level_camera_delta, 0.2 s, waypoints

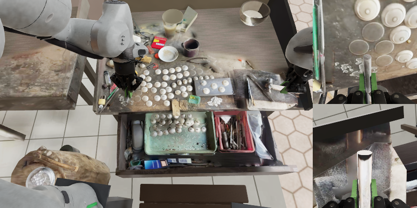R 460 653 375, -4 100 -1, -19 -2 -98, 20. L -156 668 381, -4 93 -35, 97 -5 -24, 9. Camera 706, -5 90 44, 100 6 0

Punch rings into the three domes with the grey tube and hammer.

R506513508501502496480 L494519508503499504491
